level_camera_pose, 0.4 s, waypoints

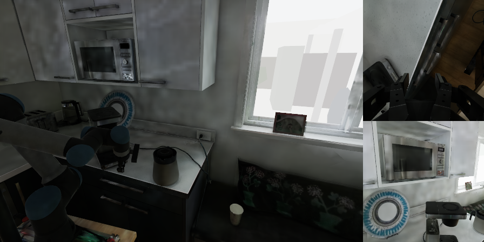R -321 558 816, -20 87 45, 0 46 -89, 44. Camera 868, 0 35 94, 100 1 0
R420639454480587545500546411044

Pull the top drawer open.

R434674450484561578476574437026
